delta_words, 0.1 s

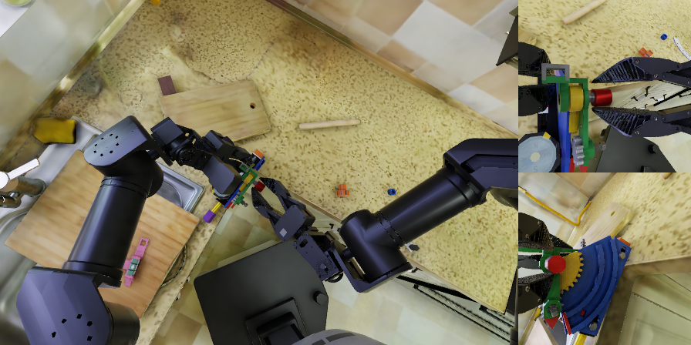R 94 661 98, -52 49 70, -54 45 -71, 29. L 67 687 160, 63 77 1, -54 45 -72, 6. Camera 799, 14 97 19, 99 -14 0

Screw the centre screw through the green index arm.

R right 6 down 6 near 2 tipaway 4 ccw 4 tipleft 5 open 1 L right 0 tipaway 0 close 6
